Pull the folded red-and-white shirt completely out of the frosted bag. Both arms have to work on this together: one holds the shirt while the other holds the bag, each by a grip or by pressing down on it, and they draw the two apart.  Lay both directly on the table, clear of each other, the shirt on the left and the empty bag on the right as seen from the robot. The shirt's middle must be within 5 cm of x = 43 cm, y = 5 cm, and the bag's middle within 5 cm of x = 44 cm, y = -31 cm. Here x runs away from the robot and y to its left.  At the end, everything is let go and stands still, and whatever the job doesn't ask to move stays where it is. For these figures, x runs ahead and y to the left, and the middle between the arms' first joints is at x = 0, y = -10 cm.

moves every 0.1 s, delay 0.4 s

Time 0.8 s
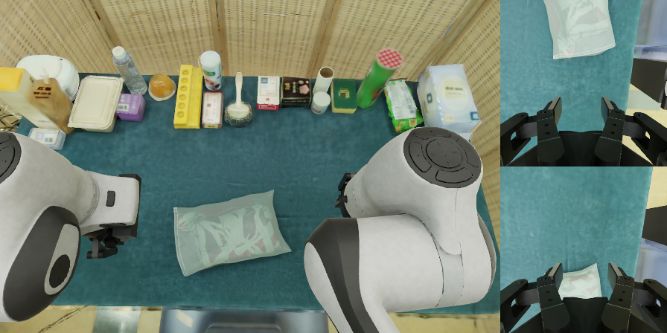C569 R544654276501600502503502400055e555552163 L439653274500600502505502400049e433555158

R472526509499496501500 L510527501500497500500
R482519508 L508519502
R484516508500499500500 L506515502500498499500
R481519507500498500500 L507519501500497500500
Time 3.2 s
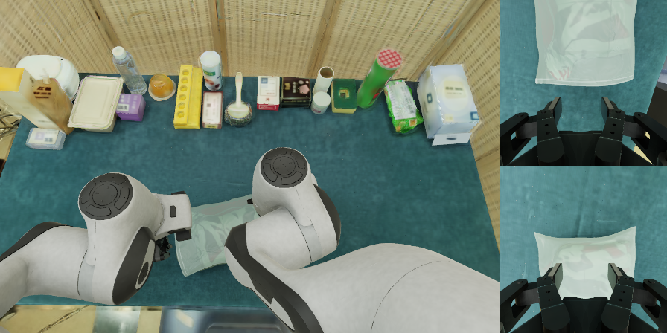C569 R512692286500600500519500402055e548552208 L451688275500600500519500402049e436549188

R494522497501497500500 L523507503501499495500
R495522496 L534511504501500492500
R498513500 L535512505501500492500
R501502503 L529511505502499493500
R501503501 L523517503502499493500
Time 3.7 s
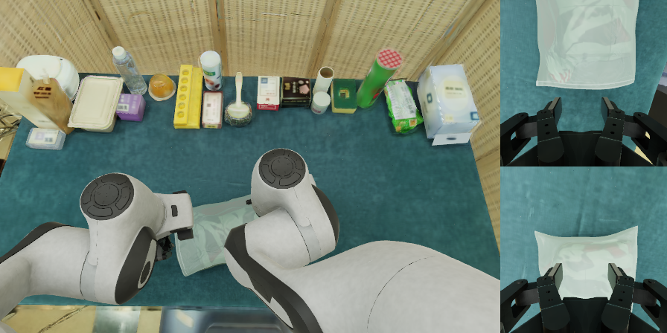C569 R510696286500600500521500402055e547552210 L455689275503600501520500402049e436549191

R500505500 L519520503502500493500
R500505500 L517521503501500493500
R500504501 L512514503501500496500
R500505501 L506510502
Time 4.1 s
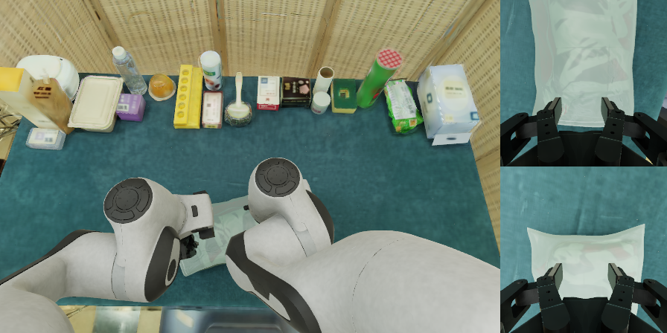C569 R510699286500600500521500402055e547554214 L466693277512599503521500402049e438549199

R500507501 L500511500
R500506501 L500509500
R500506501 L501508501
R500506501 L501507500
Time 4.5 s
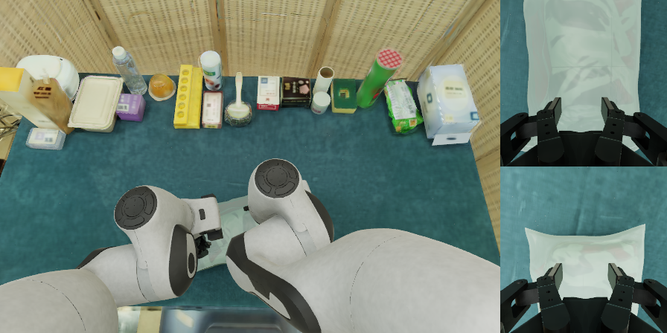C569 R510700285500600500521500402055e547554215 L472701277519598504521500402049e441551209

R500507501 L501508500
R500509501 L500509500
R500511500 L500509500
R500509500 L500508500
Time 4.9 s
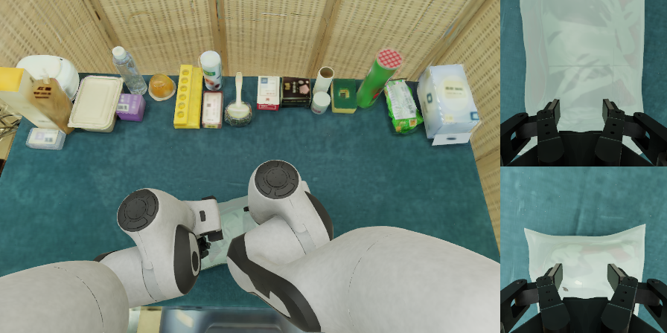C569 R510701285500600500521500402055e546555216 L472704277519598504521500402049e442552213

R500508499 L500506500
R500506499 L500504499
R500505500 L500503498
R500505500 L500503498
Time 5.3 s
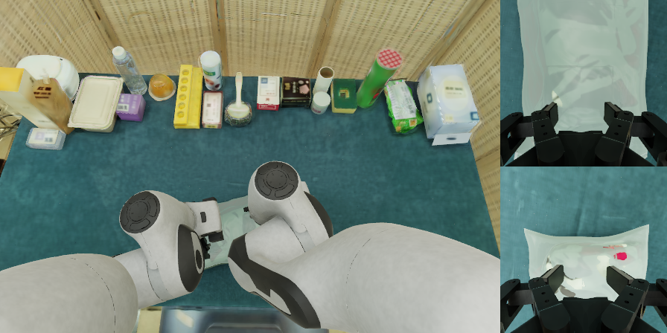C569 R510703286500600501521501402055e546555218 L472706278519598505521501402049e443553215

R500503499 L500503498
R500503499 L499502498
R500503499 L499502498
R500503499 L499502498
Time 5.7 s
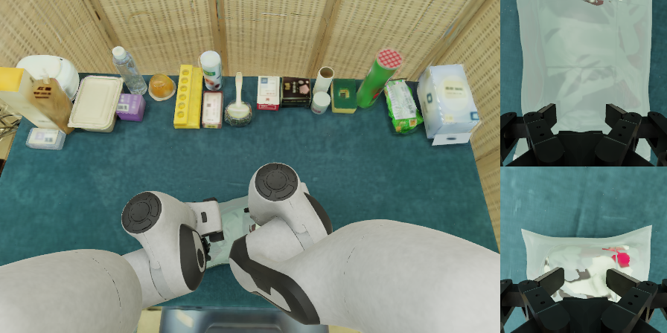C569 R510704286500600501521501402055e546556219 L472707278519598505521501402049e444554217

R500502499 L500502498
R500502499 L500502498
R500502499 L500502498
R500502499 L500502498
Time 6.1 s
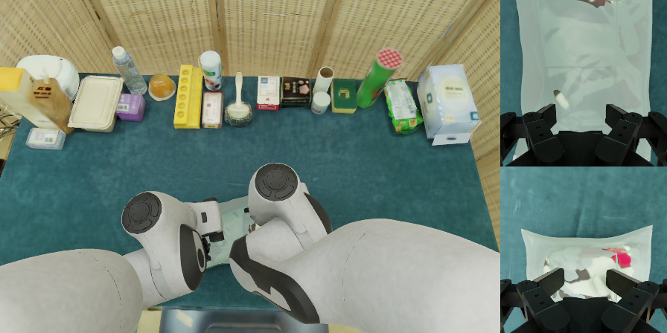C569 R510705286500600501521501402055e546556219 L472707278519598505521501402049e444554217

R500503499 L500502498
R500504499 L500502498
R500506499 L500502498
R500506499 L500502498
R500506499 L500502498
R500505499 L500502498
R500505500 L500502498
R499505500 L500502498
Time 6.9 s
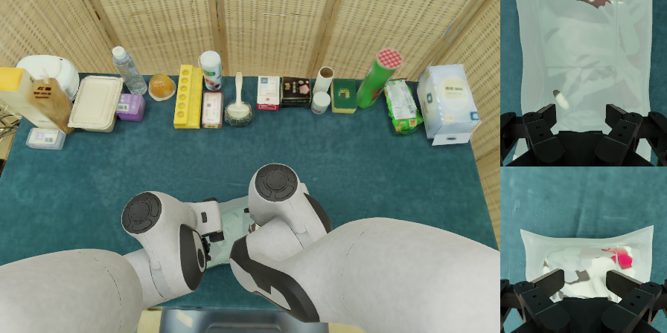C569 R510706286500600501521501402055e546556220 L472707278519598505521501402049e444554217

R499505500 L500502498
R499505500 L500502498
R499506500 L500502498
R500500500 L500502498
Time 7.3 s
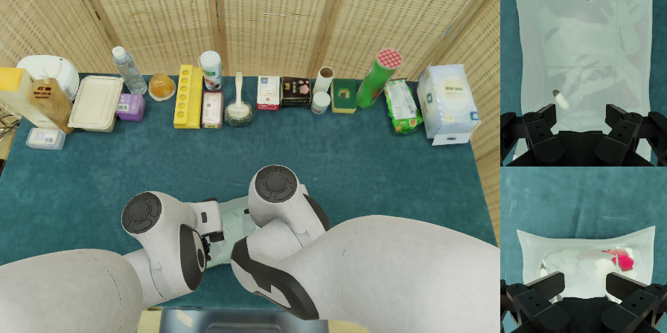C569 R510707286500600500521500402055e546557221 L472707278519598505521501402049e444554217

L500502498
R500499500 L500502498
L500502498
L500502498
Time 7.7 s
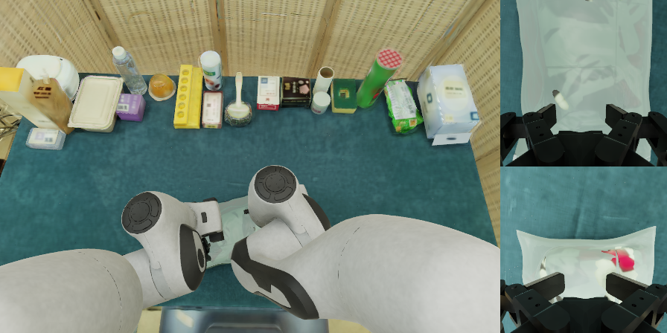C569 R510707286500600501521500402055e545557222 L472707278519598505521501402049e444554217

R500501500 L497502498
R500502500 L494502497
L489502496
L485502494
L480501492
L478501492
L473501491
L471501491
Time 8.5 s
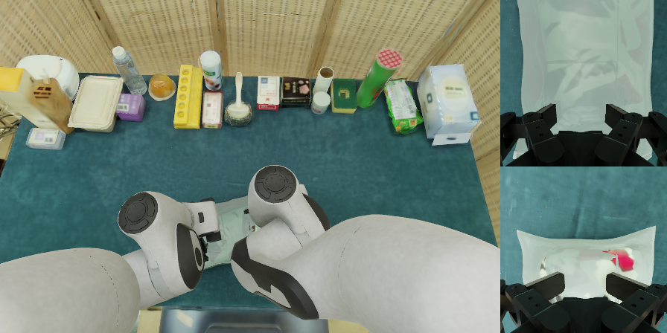C569 R510707286500600501521500402055e545557221 L469708277519598505521501402049e443554216

L470501490
L470501491
R501502499 L471501490
R501502499 L469501490
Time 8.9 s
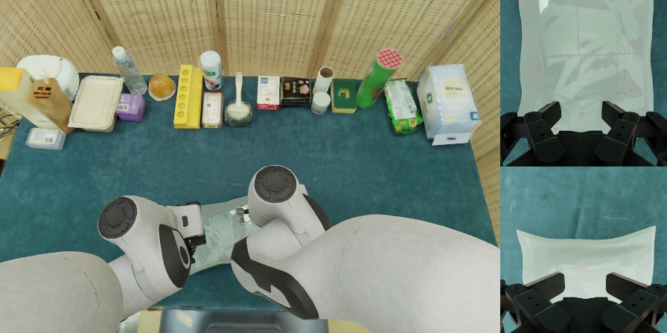C569 R510707286500600501521500402055e545557221 L460708275519598505521501402049e440553215

R501502499 L470501490
R501502499 L471501491
R501502499 L472501491
R501502499 L471501491
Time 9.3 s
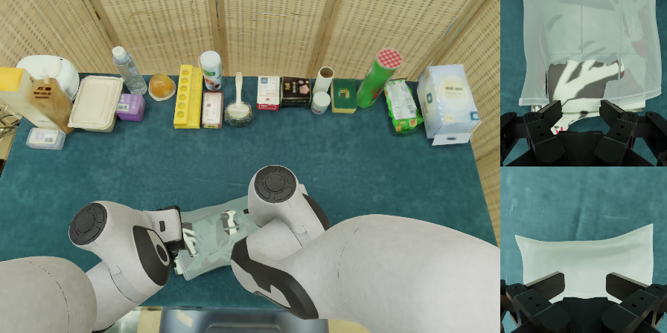C569 R510707286500600501521501402055e545557222 L451707273519598505521501402049e438552213

R501502499 L474500491
R501502499 L478500492
R500487498 L489500495
R498472498 L496501497
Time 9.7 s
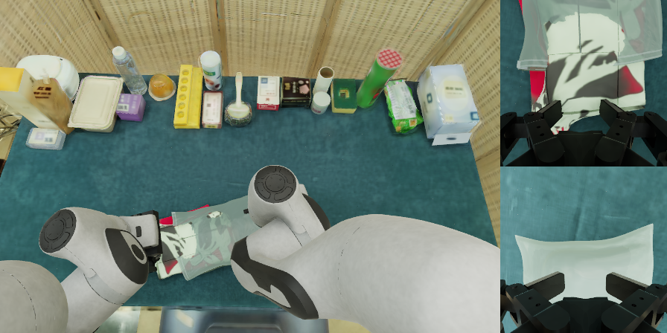C569 R510707286500600501521501402055e545557221 L438708270519598505521501402049e435551211

R498466498 L500501498
R485476493 L500501498
R473491488 L500501498
R467494487 L500501498
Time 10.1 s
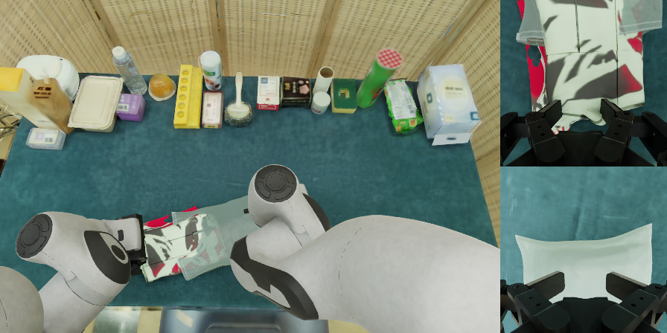C569 R510705286500600500521501402055e546556220 L432707269519598505521501402049e433551209

R479493493 L500501498
R487496496 L500501498
R487498495 L500501498
R483499493 L500501498
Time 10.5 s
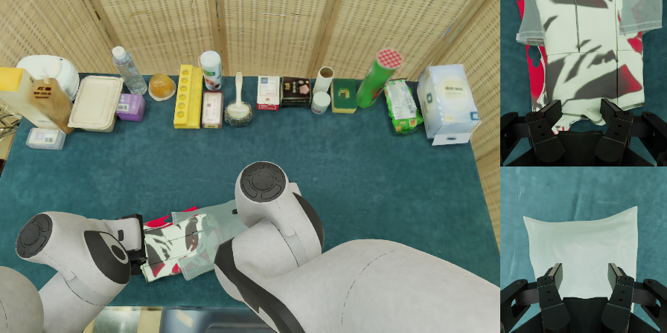C569 R502697283500600500522500402055e545553212 L432707269519598505521501402049e433551209

R486499495 L500501498
R491499498 L500501498
R492499499 L500501498
R492499498 L500501498
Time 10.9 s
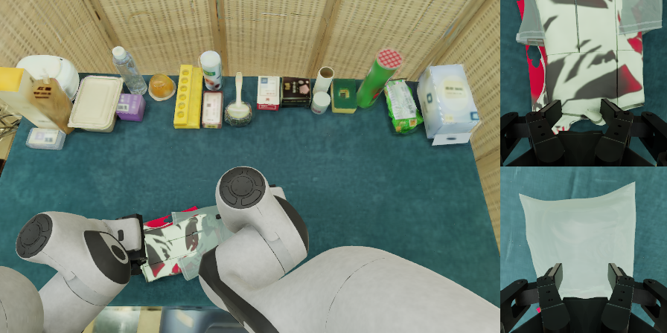C569 R495696280500600500521500402055e544553211 L432707269519598505521501402049e433551209

R493499498 L500501498
R493499498 L500501498
R493499498 L500501498
R495499499 L500501498
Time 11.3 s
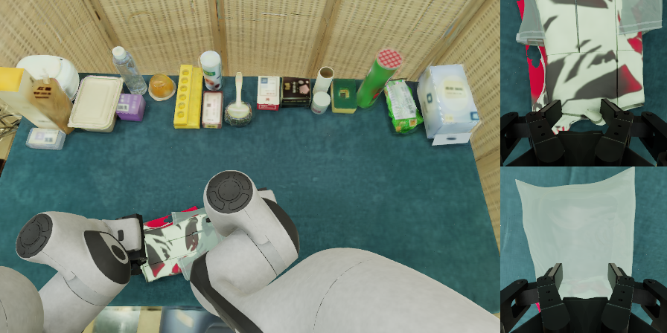C569 R491696279500600500521500402055e543553212 L432707269519598505521501402049e433551209

R498499500 L500501498
L500501498
L500501498
L500501498
